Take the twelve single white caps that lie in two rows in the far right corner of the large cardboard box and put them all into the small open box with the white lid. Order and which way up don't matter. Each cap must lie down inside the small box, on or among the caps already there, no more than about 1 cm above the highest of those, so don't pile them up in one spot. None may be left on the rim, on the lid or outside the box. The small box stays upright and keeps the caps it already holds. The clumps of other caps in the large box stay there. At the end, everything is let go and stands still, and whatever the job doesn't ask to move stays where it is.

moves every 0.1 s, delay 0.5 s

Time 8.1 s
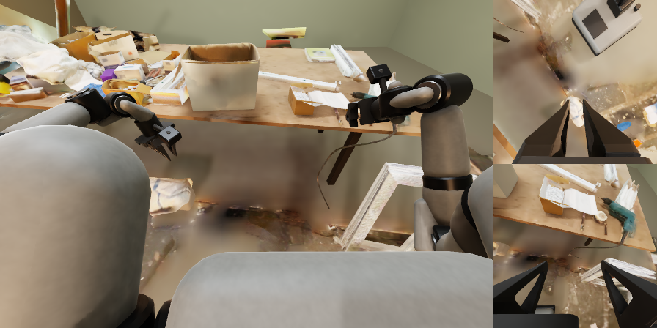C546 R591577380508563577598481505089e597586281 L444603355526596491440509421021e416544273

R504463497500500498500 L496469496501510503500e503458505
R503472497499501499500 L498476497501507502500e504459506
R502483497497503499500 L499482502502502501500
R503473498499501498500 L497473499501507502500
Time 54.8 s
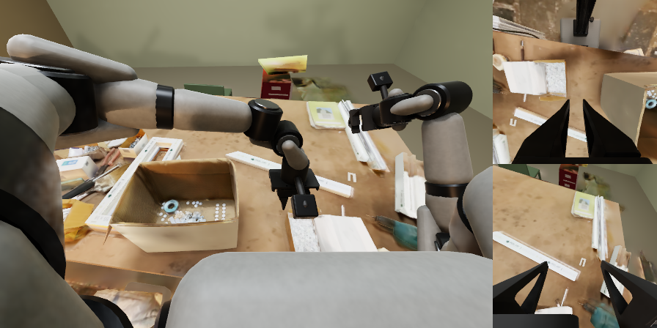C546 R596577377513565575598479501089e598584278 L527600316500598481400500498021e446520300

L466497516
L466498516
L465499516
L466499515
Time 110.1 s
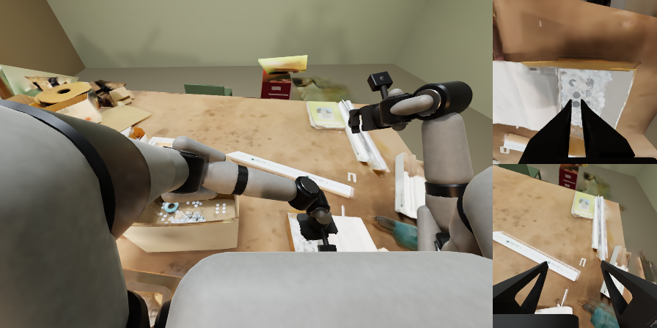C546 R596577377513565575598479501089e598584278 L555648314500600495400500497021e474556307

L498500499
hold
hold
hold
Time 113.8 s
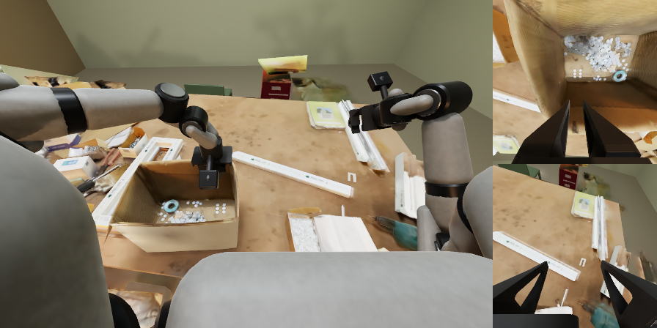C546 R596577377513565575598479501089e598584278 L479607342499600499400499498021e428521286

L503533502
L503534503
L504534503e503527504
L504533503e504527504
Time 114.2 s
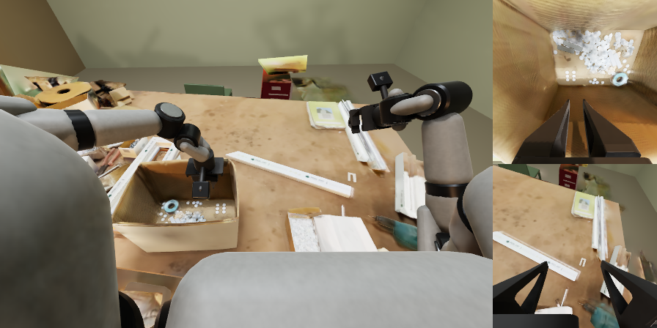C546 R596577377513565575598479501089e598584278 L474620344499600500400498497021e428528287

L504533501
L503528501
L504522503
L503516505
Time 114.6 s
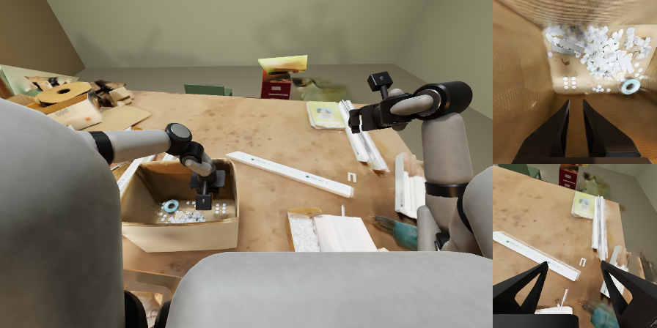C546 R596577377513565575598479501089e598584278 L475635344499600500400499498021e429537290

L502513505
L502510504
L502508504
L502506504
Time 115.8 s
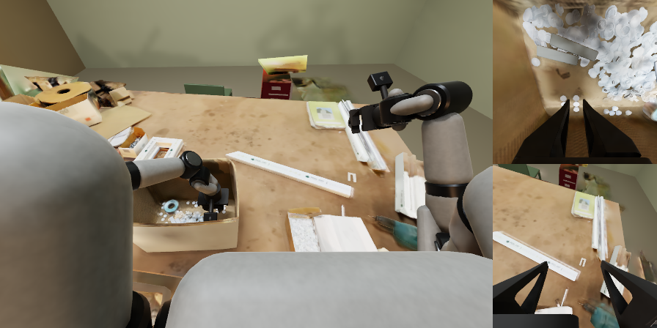C546 R596577377513565575598479501089e598584278 L476655343499600499400499498021e433551292

L500498505
L500499504
L500499502
hold
hold
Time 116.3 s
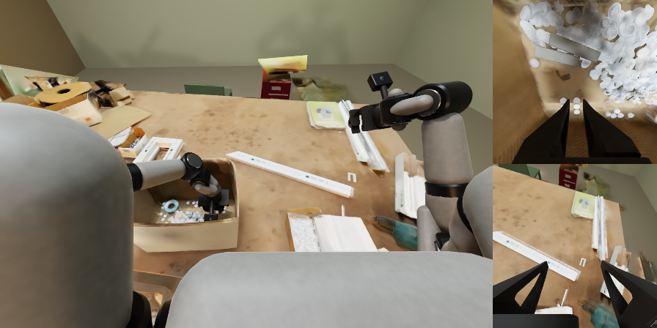C546 R596577377513565575598479501089e598584278 L476656343499600499400499497021e434552292

hold
L500503500
L499507500
L499509500
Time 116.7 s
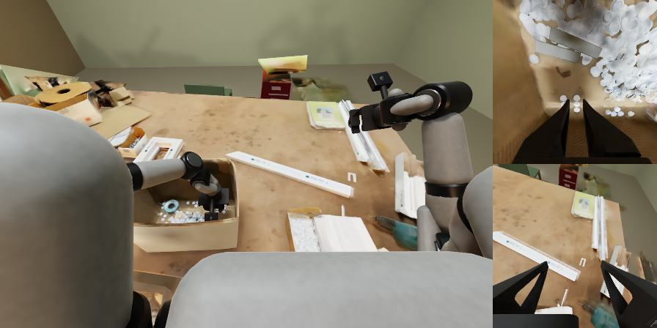C546 R596577377513565575598479501089e598584278 L476656344499600500400499497021e434553292

L499507500
L500506500
L500506500
L500507499
L500504499500500500495
L500501499500500500495
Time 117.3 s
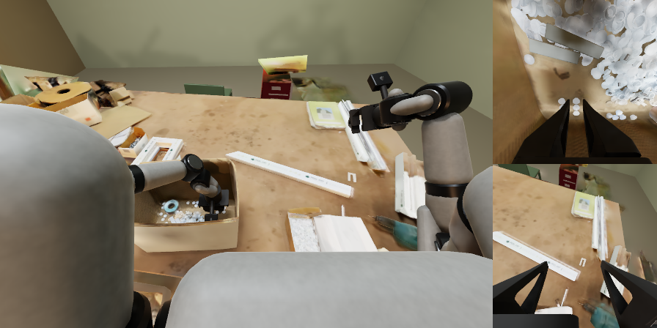C546 R596577377513565575598479501089e598584278 L476659344499600500400499496021e435554293

L500500499500500500490
L500500499500500500491
L500500499500500500493
L500500499500500500494
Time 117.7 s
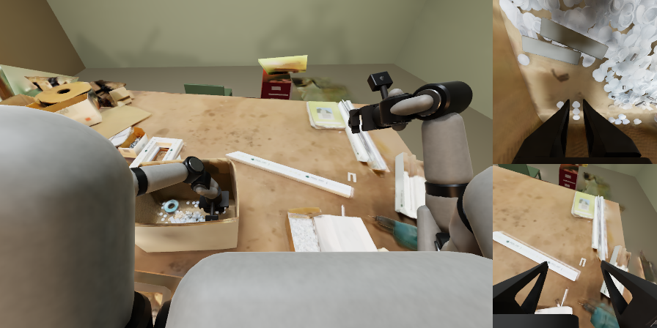C546 R596577377513565575598479501089e598584278 L476661344499600500400499496021e436556293

L500500499500500500495
L500500499500500500495
L500500499500500500505
hold
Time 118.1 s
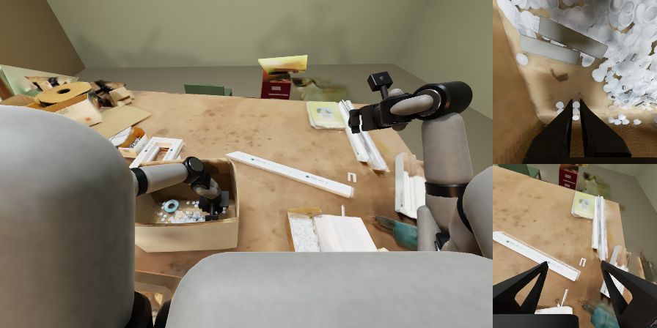C546 R596577377513565575598479501089e598584278 L475661344499600500400499496011e436556293

hold
hold
L497482500
L495464500
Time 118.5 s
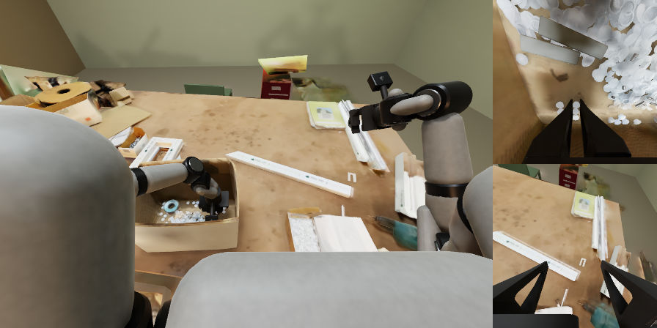C546 R596577377513565575598479501089e598584278 L475661344499600500400499496011e435556293

L492449503
L490443505
L493443501
L494444500
L494444500
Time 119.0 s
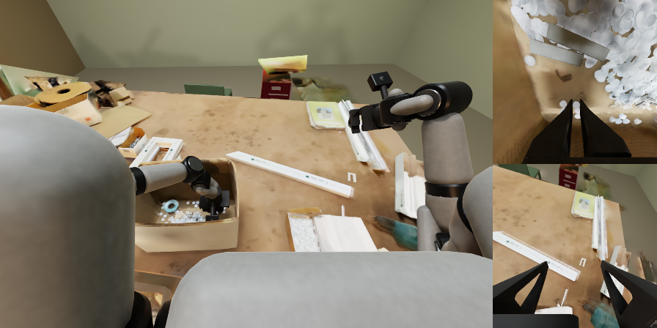C546 R596577377513565575598479501089e598584278 L477655344502600500400502496011e433552292

L495443500
L502444498
L508445496
L520451490
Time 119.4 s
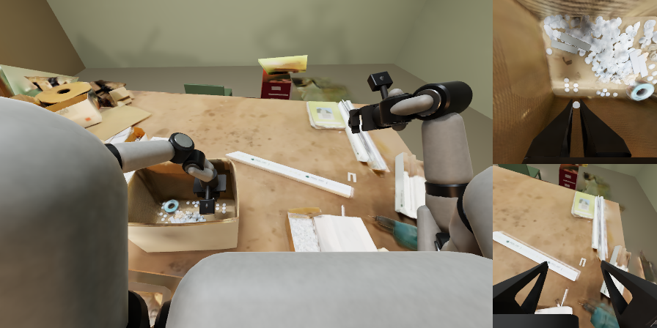C546 R596577377513565575598479501089e598584278 L475633345501600501400501495011e428538289

L528457487
L532471486
L531482488
L531488487
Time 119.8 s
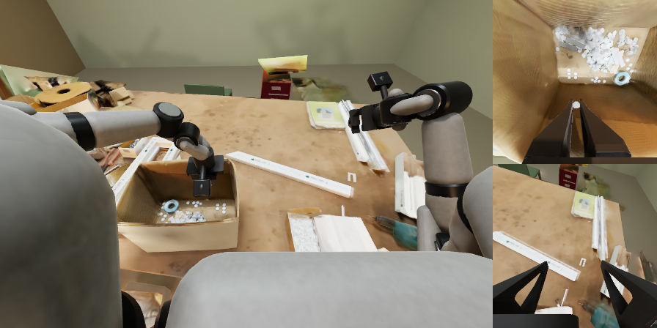C546 R596577377513565575598479501089e598584278 L477612345501600501400501495011e427526286

L533493485
L534494486
L534497485
L534497485e509508513
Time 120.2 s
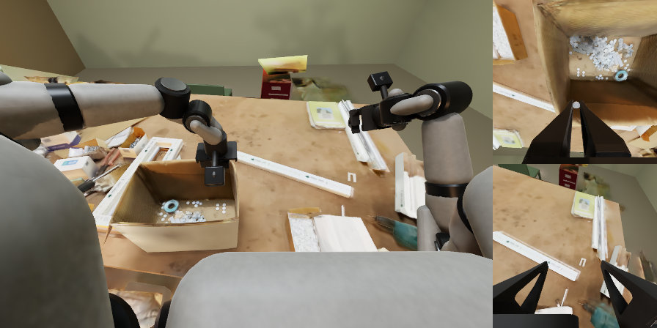C546 R596577377513565575598479501089e598584278 L489599340500600501400500495011e428519286

L534498484499502501500e511509514
L535499483
L534501485
L534504483
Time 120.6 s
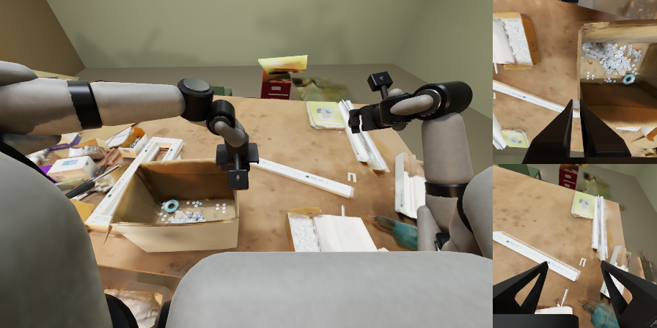C546 R596577377513565575598479501089e598584278 L502598335501600501400501495011e431520289

L533506483
L532510485
L531514485
L529517485
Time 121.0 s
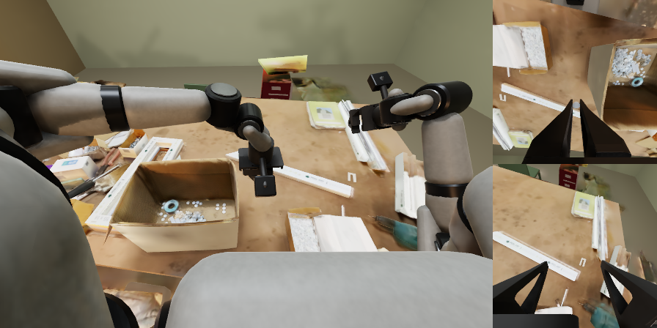C546 R596577377513565575598479501089e598584278 L516597331500600502400500495011e436523295

L525521488499502501500e523510513
L522526490e522511511
L521526491
L519527493
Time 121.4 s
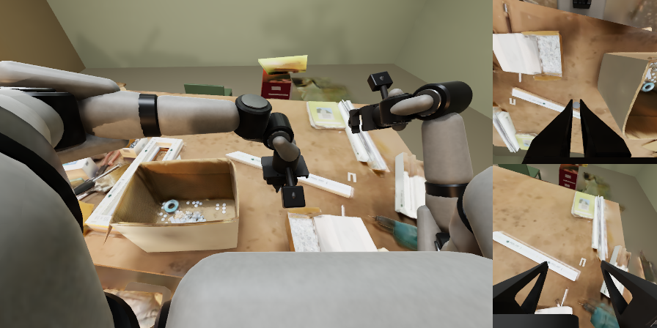C546 R596577377513565575598479501089e598584278 L530601325501600501400501496011e444527301

L515532492
L513533493
L512533493
L511534494
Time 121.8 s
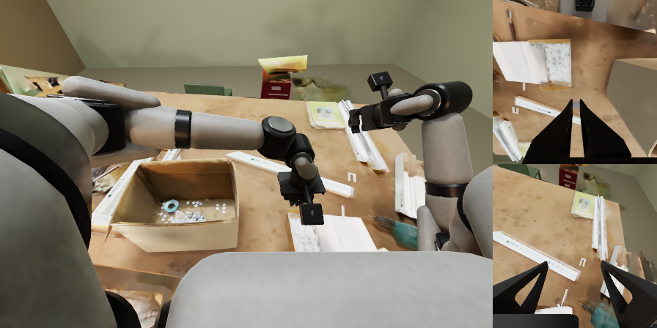C546 R596577377513565575598479501089e598584278 L539611321500600500400500497011e452534305

L509534494
L508532495
L508527496
L506523495
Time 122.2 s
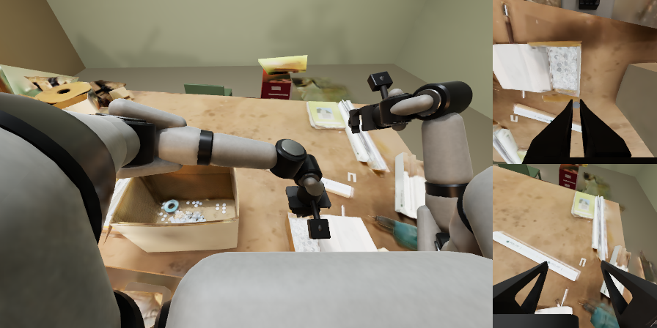C546 R596577377513565575598479501089e598584278 L544624319500600500400500497011e459542307

L504514496
L502511497
L501511499
L500512497
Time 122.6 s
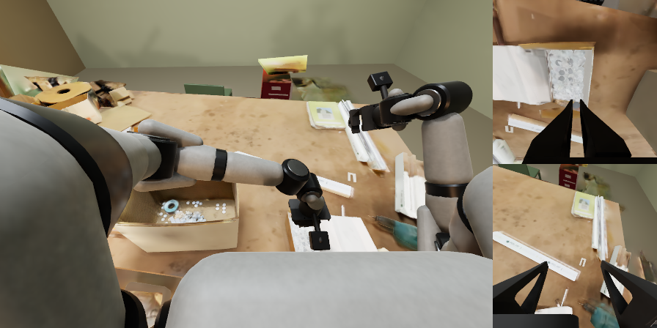C546 R596577377513565575598479501089e598584278 L548637318500600500400500497011e464550308

L500508497
L500506498
L500507499
L499508498
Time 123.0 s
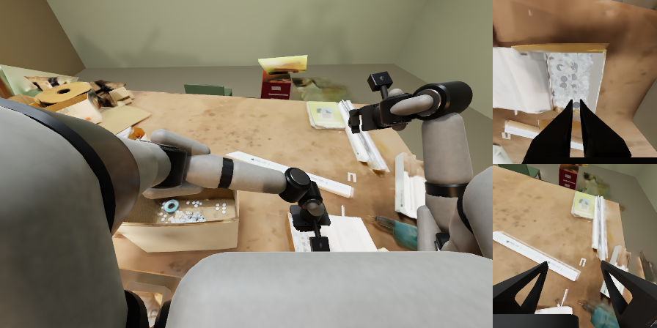C546 R596577377513565575598479501089e598584278 L549642318500600500400500497011e466553307

L499508497
L499507498
L498504498500501500514
L499502498500501500511
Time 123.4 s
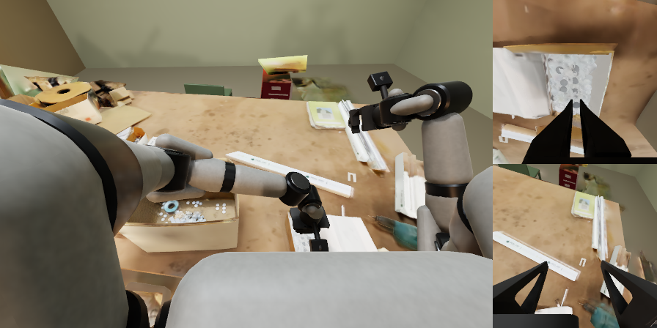C546 R596577377513565575598479501089e598584278 L549645318500600500400500496011e468555307

L498501498500501501507
L498500498
L498500498
L498500498
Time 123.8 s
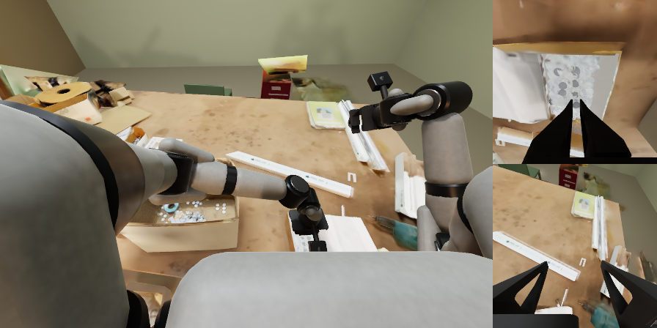C546 R596577377513565575598479501089e598584278 L550648318500600500400500496015e468557307

hold
hold
hold
hold
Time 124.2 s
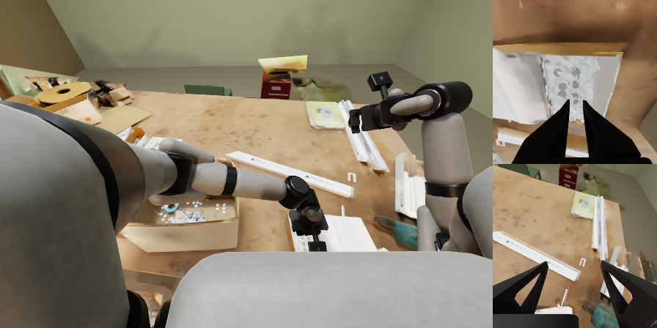C546 R596577377513565575598479501089e598584278 L549648318500600500400500496021e468557307

L497483501
L493466502
L489453505500500500528
L486449511501499500528
L485448510501499501516
L485448508
L482449509
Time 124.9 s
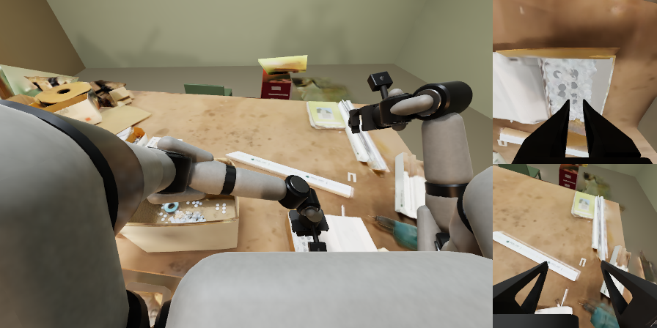C546 R596577377513565575598479501089e598584278 L549643316500600499400500499021e466553307

L478451511
L470456514
L465459515
L463470516
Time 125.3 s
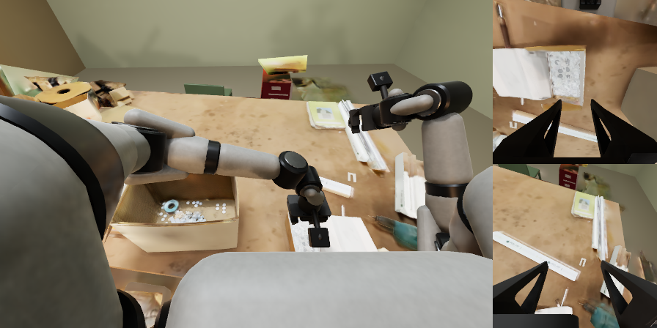C546 R596577377513565575598479501089e598584278 L544623318500600500400500499048e458541307

L465479515
L469485512
L469487513500498499500
L468490514
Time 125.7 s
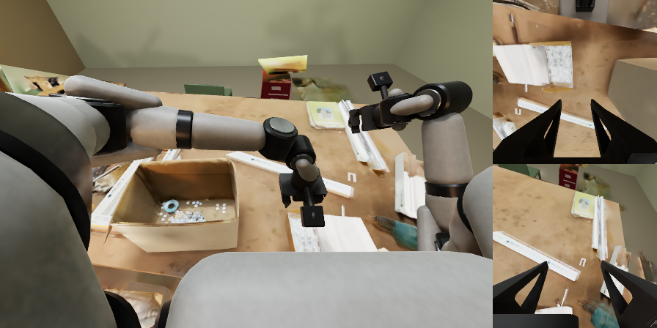C546 R596577377513565575598479501089e598584278 L534605322500600500400500499048e449530303

L469492513
L469494513
L466495516
L466497516
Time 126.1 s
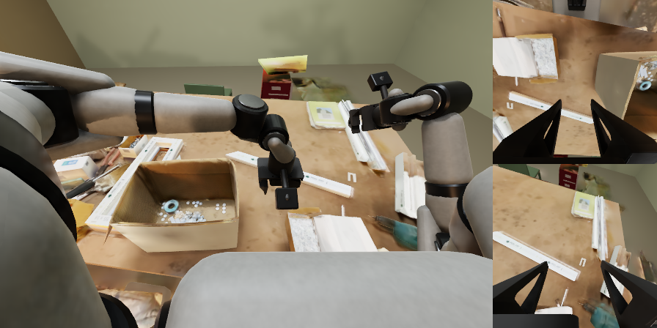C546 R596577377513565575598479501089e598584278 L520599327499600500400499498048e440523297

L467498516
L466499516
L467499515
L468504514
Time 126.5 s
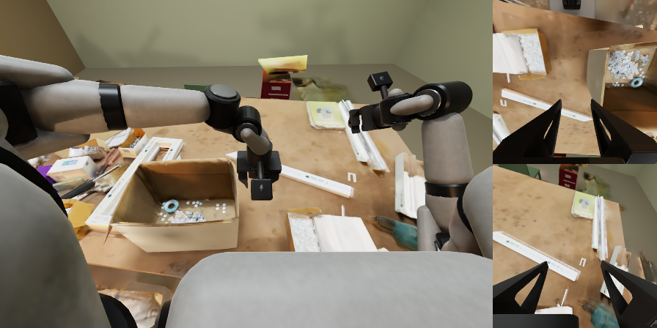C546 R596577377513565575598479501089e598584278 L507598331499600499400499499048e434520291

L468508514
L469510513500498500500
L474517511
L478523511
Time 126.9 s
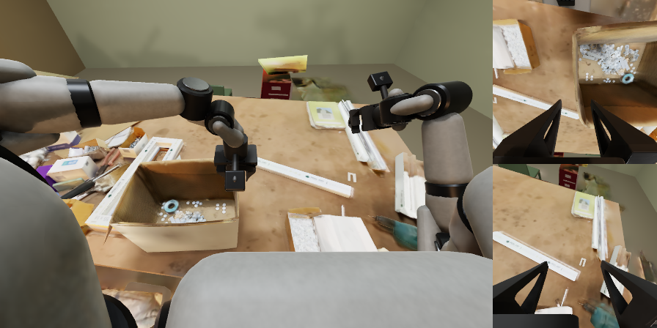C546 R596577377513565575598479501089e598584278 L494598336499600500400499498048e430518287

L480525508
L487528506
L494531505
L497532503
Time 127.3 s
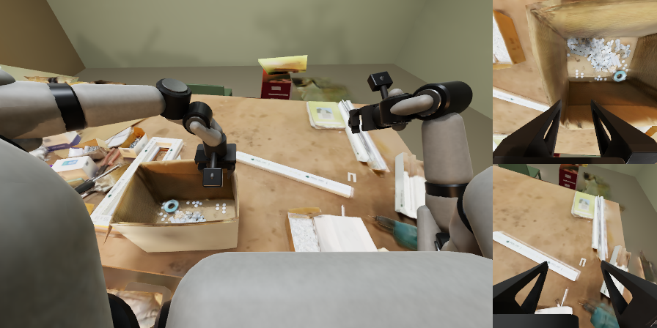C546 R596577377513565575598479501089e598584278 L482603342499600500400499498048e427520285

L501532502
L504533503
L506532503
L506533501
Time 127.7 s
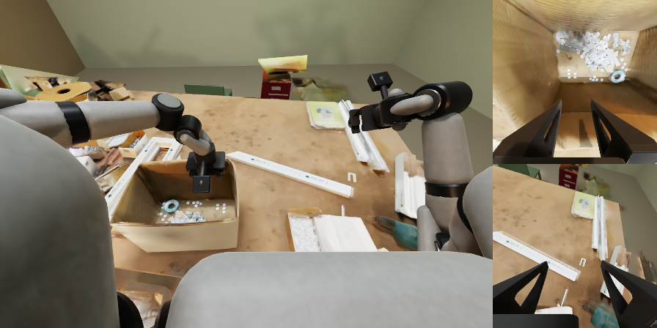C546 R596577377513565575598479501089e598584278 L475615344498600500400498497048e427526287

L505533503
L506532502
L506530502e505525502
L506526503e504523501
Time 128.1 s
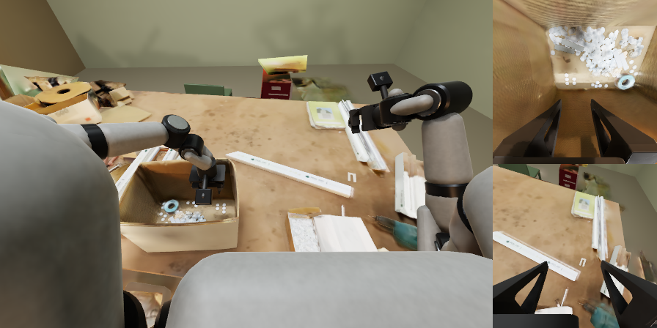C546 R596577377513565575598479501089e598584278 L475629344498600499400498498048e428535289

L504522501
L504518499
L503512503
L503509504
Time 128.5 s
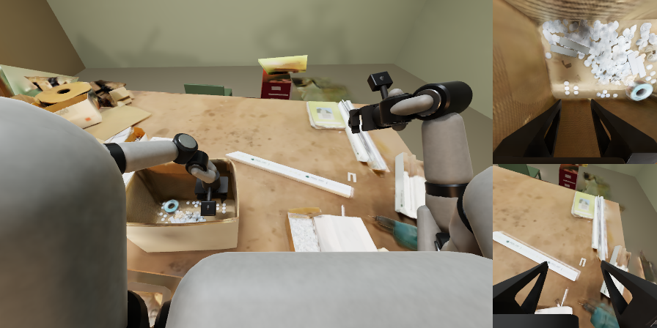C546 R596577377513565575598479501089e598584278 L477642344498600500400498498048e431543291

L502508504
L502507503
L502506504
L502506504
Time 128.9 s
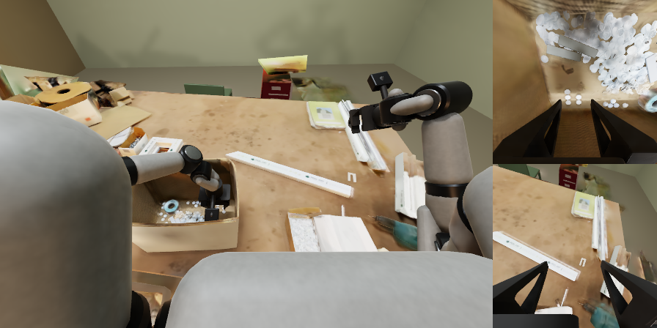C546 R596577377513565575598479501089e598584278 L478650343498600499400498498048e433550292

L502506504
L502504503
L502501503
L501499504
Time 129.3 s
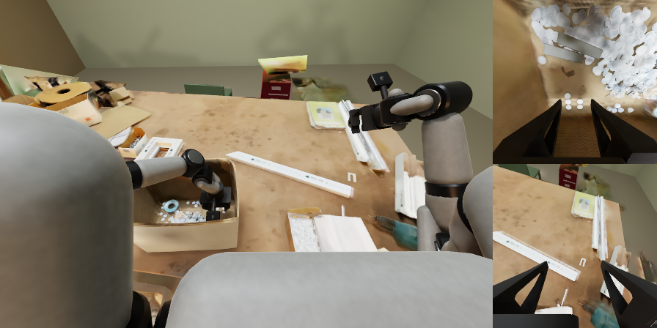C546 R596577377513565575598479501089e598584278 L478654343498600499400498498048e434552292

L500498504
L500498504
L500499504
L500499503
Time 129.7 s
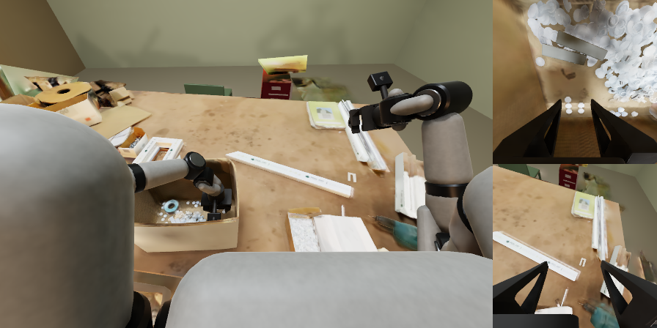C546 R596577377513565575598479501089e598584278 L478656343499600499400499498048e434554293

hold
hold
hold
L500503500
L500507500
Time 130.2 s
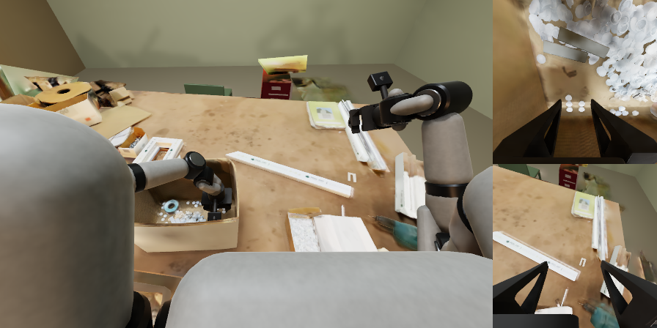C546 R596577377513565575598479501089e598584278 L478655344499600500400499497048e435554293

L500508499
L501506499
L501506500
L501506501
L501506500
L501503500500500499495
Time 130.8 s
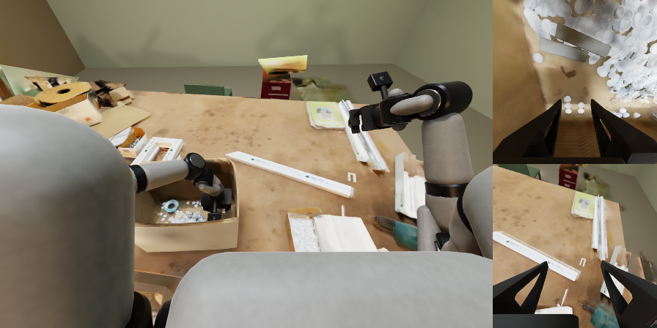C546 R596577377513565575598479501089e598584278 L478658344499600500400499497048e435555293

L501501500500500500495
L500500500500500500490
L500499499500500500490
L501499499500500500490
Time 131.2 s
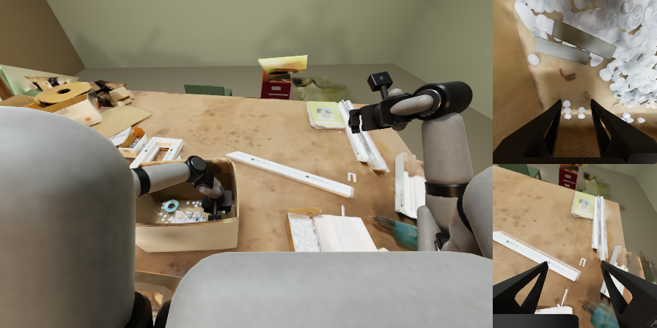C546 R596577377513565575598479501089e598584278 L478660344499600500400499497048e436557293

L501500499500500500490
L500500499500500500490
L501500499500500500490
L501500499500500500490
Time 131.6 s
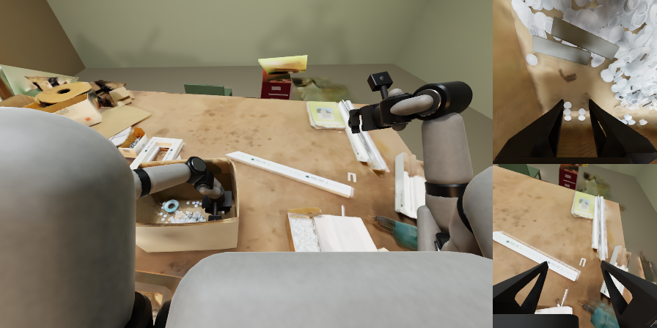C546 R596577377513565575598479501089e598584278 L478661345500600500400500496035e436557293

L500500499500500500490
L500500499500500500491
L501499499500500500493
L501499500500500500494
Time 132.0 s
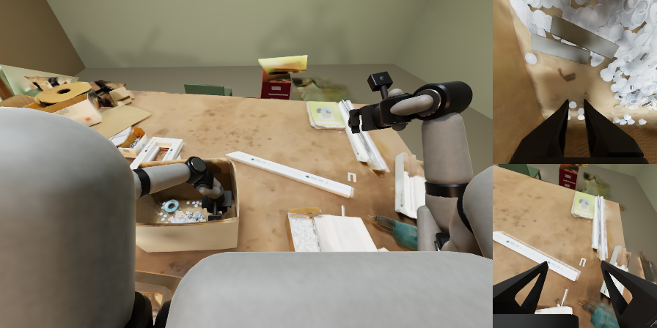C546 R596577377513565575598479501089e598584278 L478661345499600500400499496022e436557293

L501499500500500500495
L501499499500500500495
L501499499500500500505
hold
